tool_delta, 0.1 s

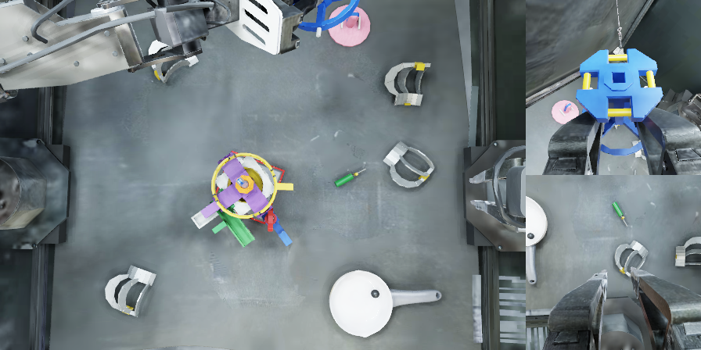R 282 477 6, -44 90 2, 0 -2 100, 22. L 56 385 231, 82 34 46, 57 -46 -68, 20. Camera 721, 0 100 6, 100 0 0

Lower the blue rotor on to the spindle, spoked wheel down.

R499501503500498500501 L468548463510493511480
